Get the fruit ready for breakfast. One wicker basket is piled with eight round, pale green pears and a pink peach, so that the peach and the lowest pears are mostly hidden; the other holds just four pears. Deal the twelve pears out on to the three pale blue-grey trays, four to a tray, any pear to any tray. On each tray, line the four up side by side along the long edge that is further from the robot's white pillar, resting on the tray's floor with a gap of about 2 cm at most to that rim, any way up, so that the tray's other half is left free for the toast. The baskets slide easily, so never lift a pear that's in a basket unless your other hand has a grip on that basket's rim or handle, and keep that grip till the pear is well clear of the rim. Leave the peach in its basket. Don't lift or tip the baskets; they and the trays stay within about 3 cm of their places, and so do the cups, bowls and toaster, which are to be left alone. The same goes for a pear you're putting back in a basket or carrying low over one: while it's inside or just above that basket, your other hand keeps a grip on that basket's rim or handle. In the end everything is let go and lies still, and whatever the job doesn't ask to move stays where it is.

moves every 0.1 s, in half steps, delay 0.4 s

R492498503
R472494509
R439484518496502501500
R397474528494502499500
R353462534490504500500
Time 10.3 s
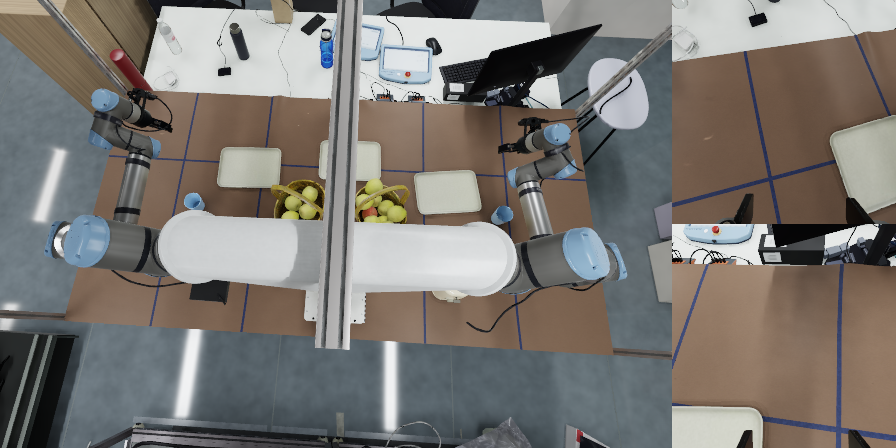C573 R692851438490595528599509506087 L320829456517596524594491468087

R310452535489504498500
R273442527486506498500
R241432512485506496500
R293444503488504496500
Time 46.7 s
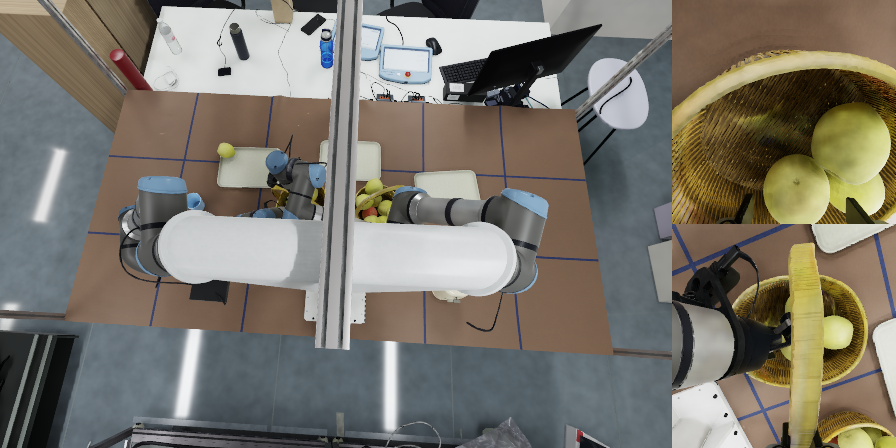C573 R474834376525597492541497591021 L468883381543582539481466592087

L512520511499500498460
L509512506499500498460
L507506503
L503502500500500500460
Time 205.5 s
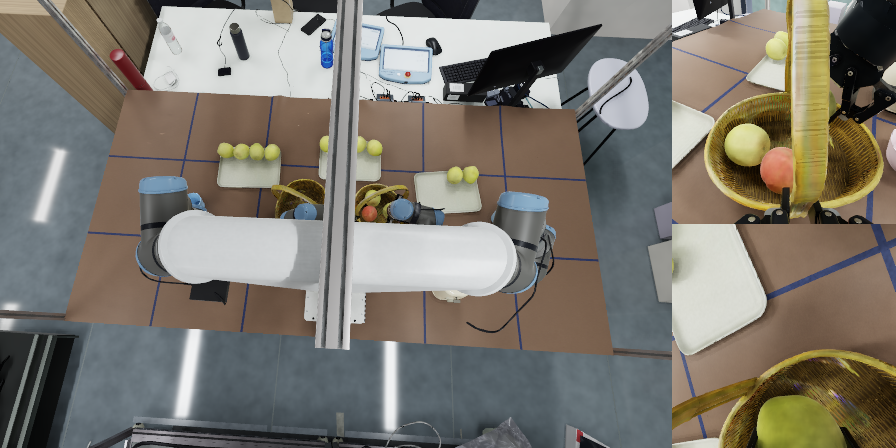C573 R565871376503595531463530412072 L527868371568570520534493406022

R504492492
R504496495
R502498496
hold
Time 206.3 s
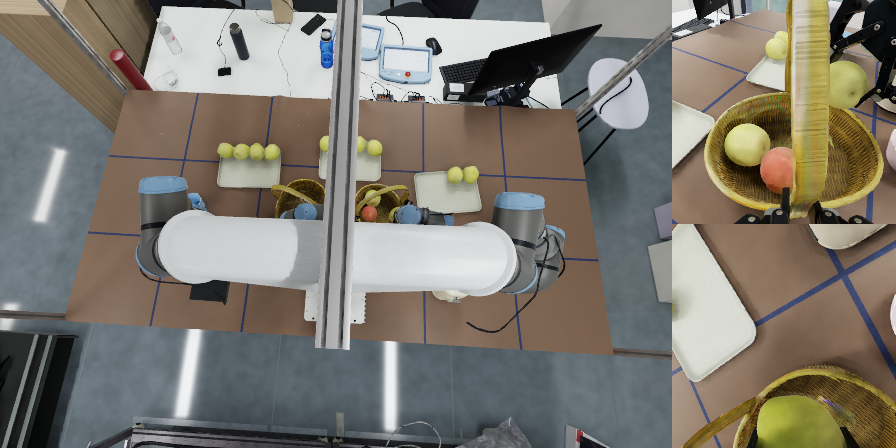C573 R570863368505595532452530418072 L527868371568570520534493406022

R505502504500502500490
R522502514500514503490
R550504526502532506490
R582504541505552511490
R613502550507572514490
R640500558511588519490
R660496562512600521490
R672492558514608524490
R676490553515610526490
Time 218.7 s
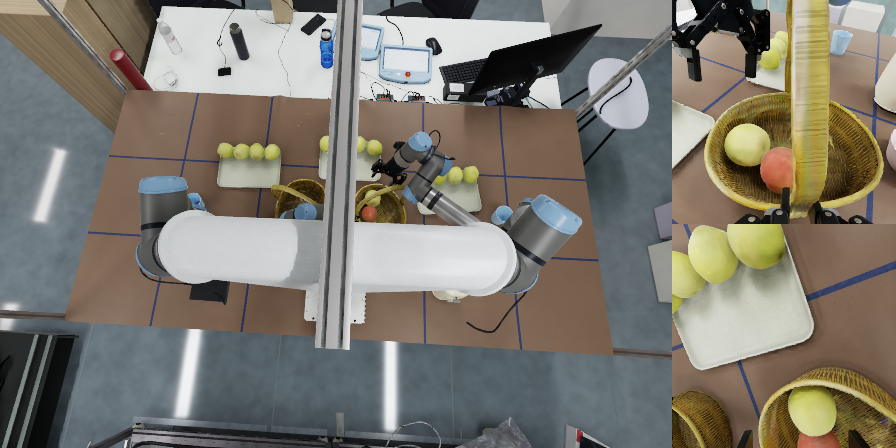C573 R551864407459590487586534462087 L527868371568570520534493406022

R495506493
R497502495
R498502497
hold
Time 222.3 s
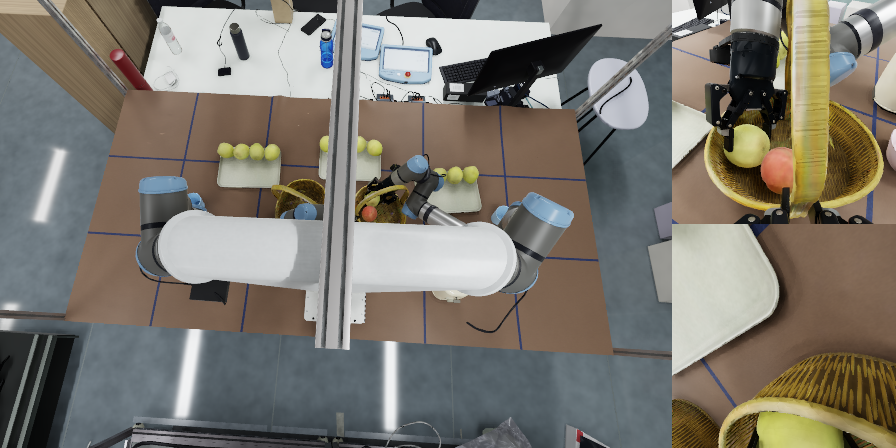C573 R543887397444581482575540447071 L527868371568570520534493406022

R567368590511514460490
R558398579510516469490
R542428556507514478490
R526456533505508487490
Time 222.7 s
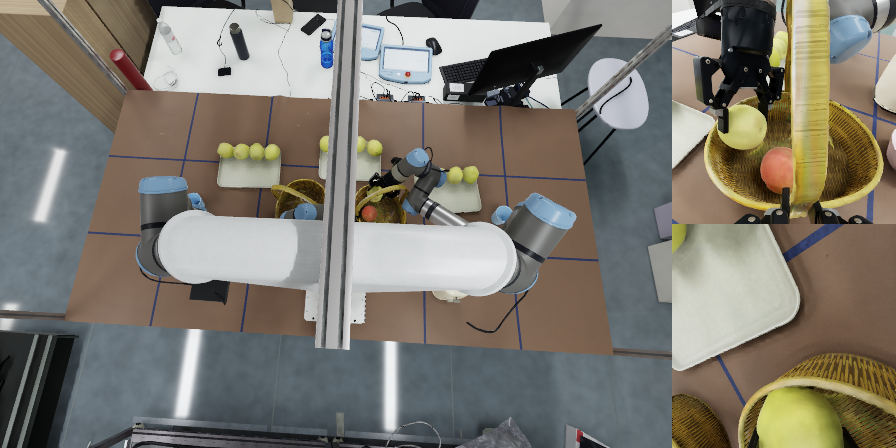C573 R546877400452586485581537454071 L527868371568570520534493406022

R515476519503504493490
R507486510
R505492507
R502496503
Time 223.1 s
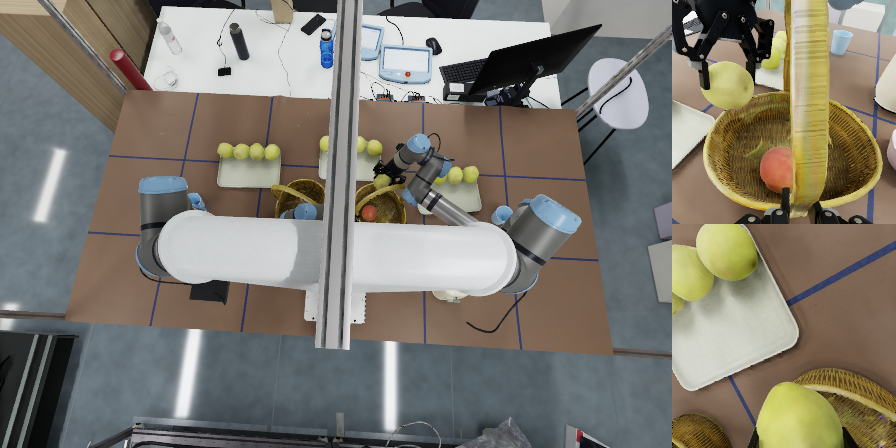C573 R552866409463592490583528451071 L527868371568570520534493406022

hold
hold
hold
hold
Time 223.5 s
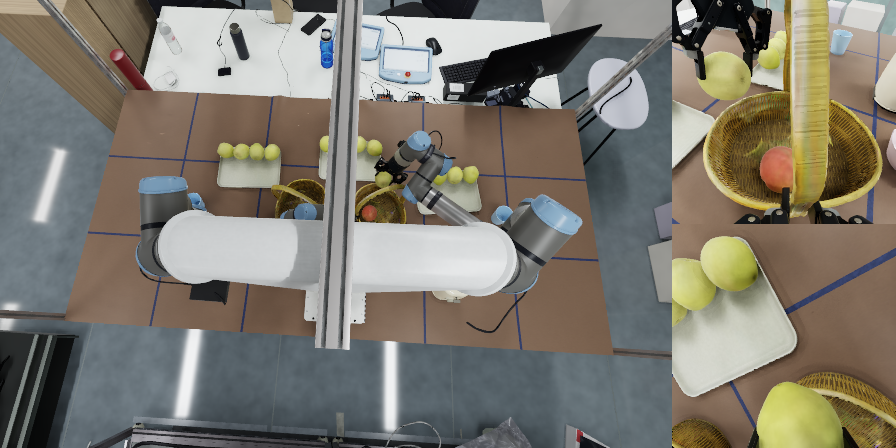C573 R554863411465593491583526450071 L527868371568570520534493406022

hold
R527518511501506494490
R598554536505518479490
R698598564513534459490
R688590560513532462490
R754608567516540450490
R697580548511530460490
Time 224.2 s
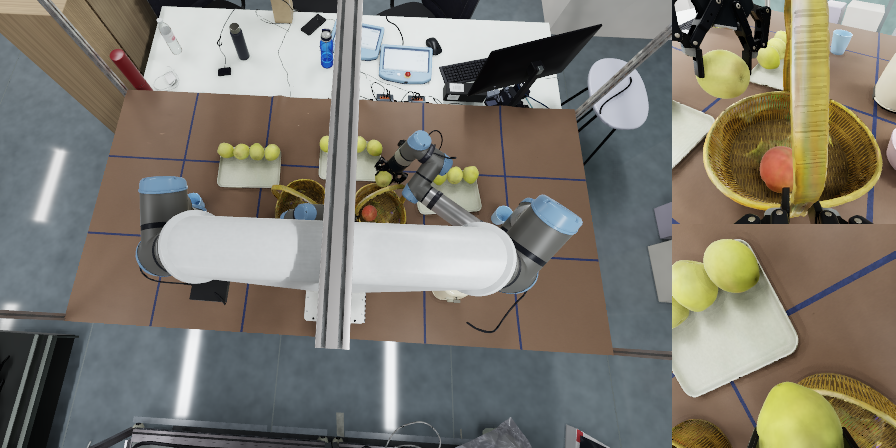C573 R554862411465593492583527450071 L527868371568570520534493406022

R729580545512534455490
R707566534511530460490
R660548523508522470490
R607532513505514479490
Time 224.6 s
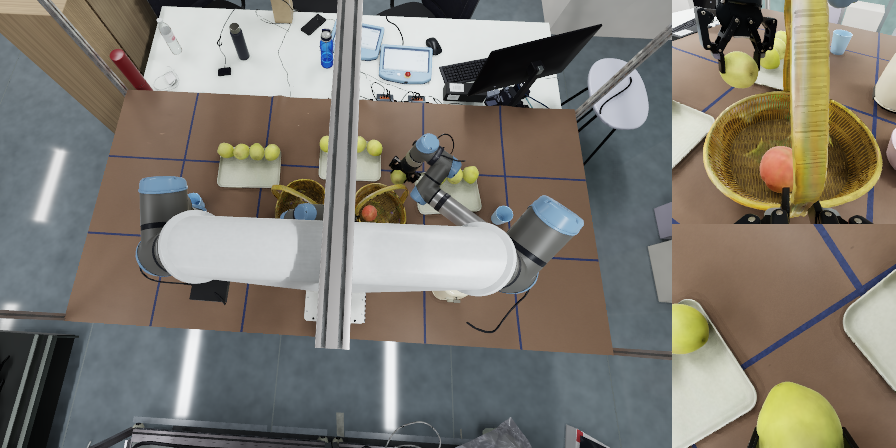C573 R577874419480598501579516440071 L527868371568570520534493406022

R562518505502508489490
R534510503501504494490
R518506502
R510504500
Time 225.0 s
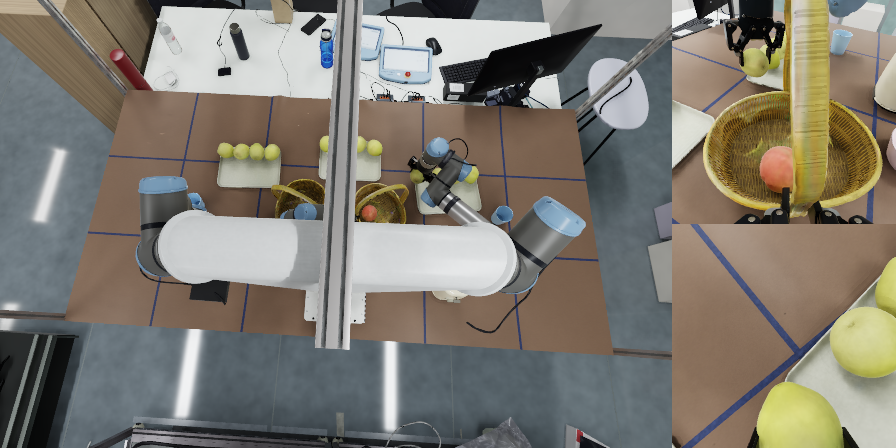C573 R600882423496600507573507432071 L527868371568570520534493406022

R506502501
hold
hold
hold
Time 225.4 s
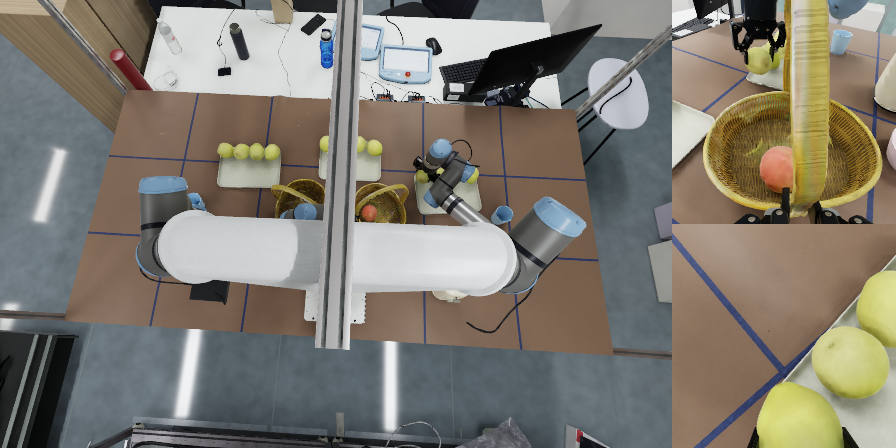C573 R605883424500600508571506430071 L527868371568570520534493406022

hold
hold
R498510497 L499500498500500500538
R498522497 L499500498500500500538
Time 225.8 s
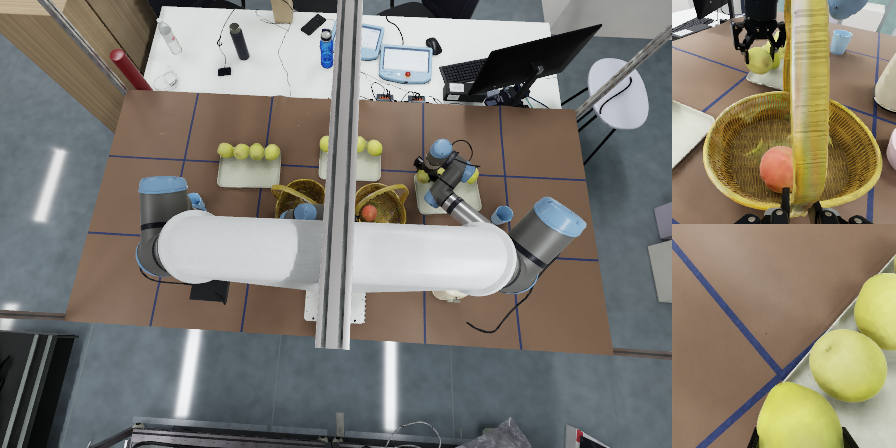C573 R606884424500600508571505430071 L527868371568570520534493406022

R497534495 L499500498500500500538
R497544492 L500500500500500500538
R495540493 L502498499500500500534
R497530495500500500517 L502498499500500500518
R498518497500500500517
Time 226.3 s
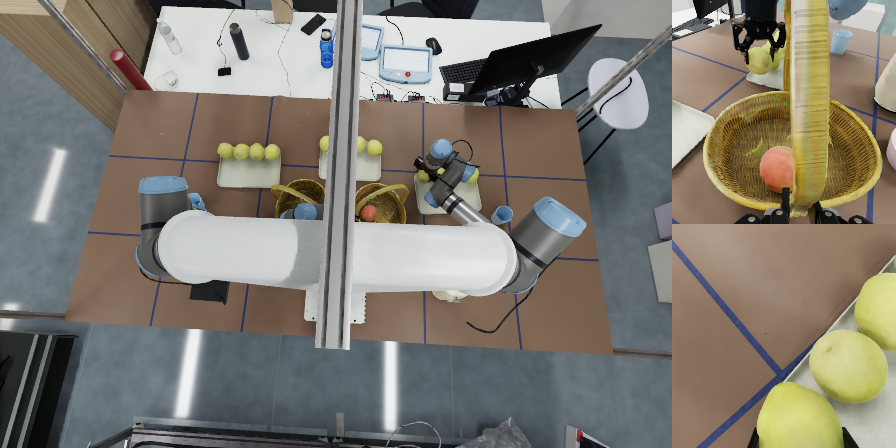C573 R606884424500600508571506430071 L527868371568571520534493406024

R496510498500500500517
R496504498500500500517
R495470496500500500517 L469464490
R495436493 L436432481
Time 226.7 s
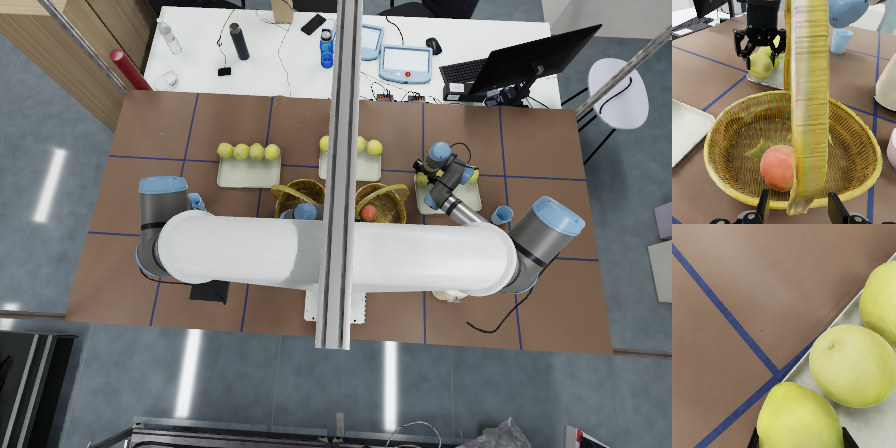C573 R606889423500600508571505430071 L526868371568571520534493406060

R495404493 L402402485500500500528
R501384494 L379382491500500500528
R502374496 L368370499500500500528
R502400496 L396398504500500500528
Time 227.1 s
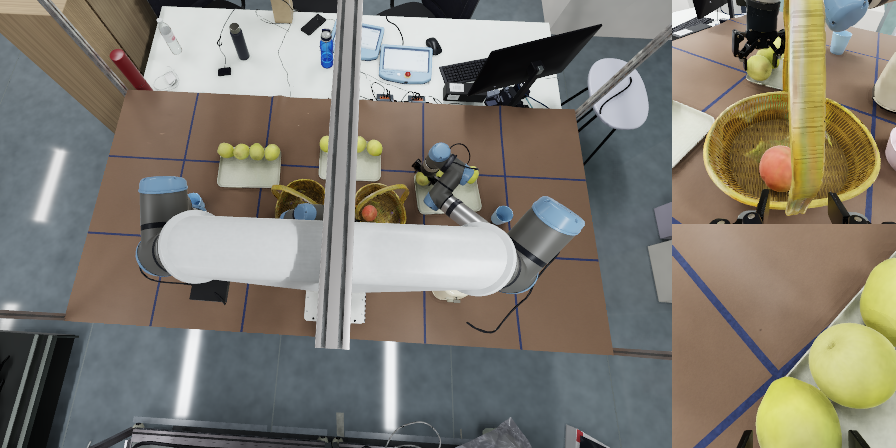C573 R606889423500600508571505430087 L526866371568571520534493406060

R502398499 L392394507500500500518
R502426499 L424426507
R502448499 L446448506
R502468499 L467470506
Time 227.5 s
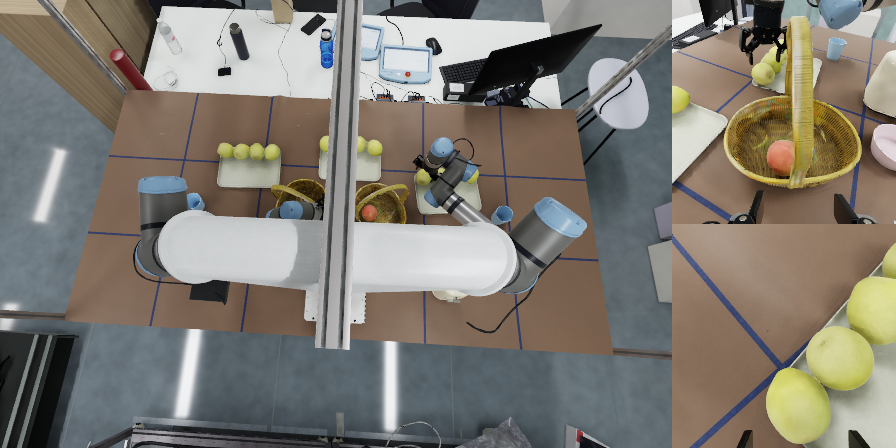C573 R605877423500600508571505430087 L513854369568570520534493406077

R500482500 L482486503
R501488502 L491494504
R501494502 L495498503
L497500502
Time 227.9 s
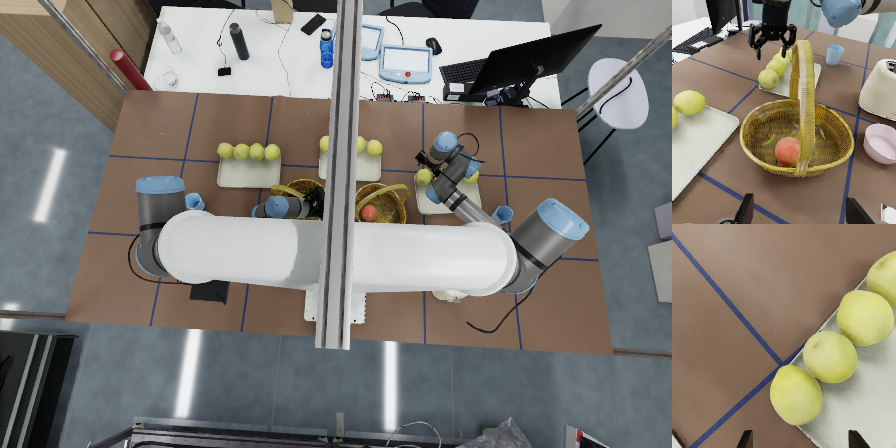C573 R606867422500600508571505430087 L503844369568570519534493406087

hold
hold
hold
hold
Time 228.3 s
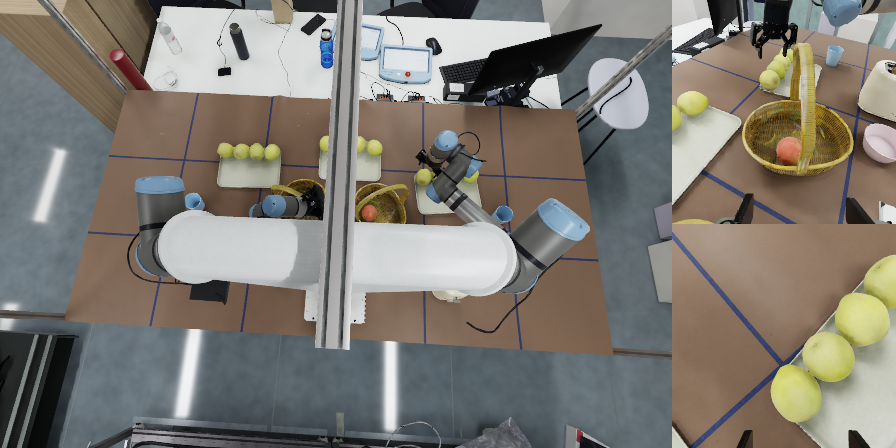C573 R606866422500600508571505430087 L502842370568570519534493406087

hold
hold
hold
hold
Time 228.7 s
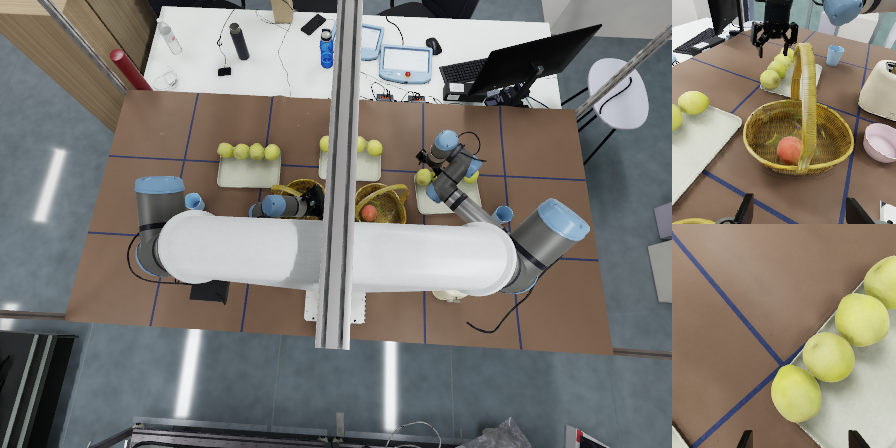C573 R606865422500600508571505430087 L502842370568570520534493406087

hold
hold
hold
hold
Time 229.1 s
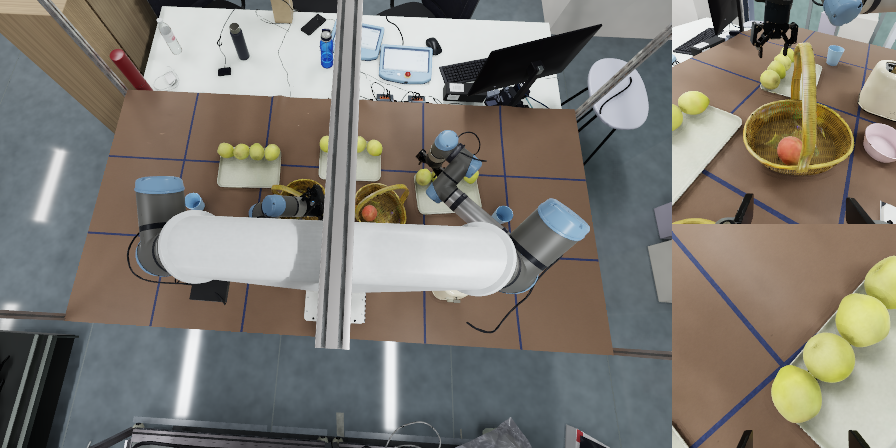C573 R606866423500600508571506430087 L502842370568571520534493406087

hold
hold
hold
hold
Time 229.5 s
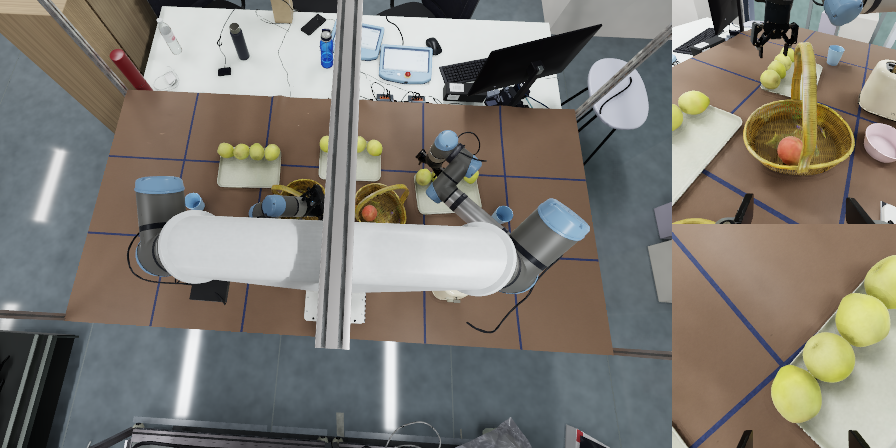C573 R606866422500600508571505430087 L502842370568571520534493406087

done
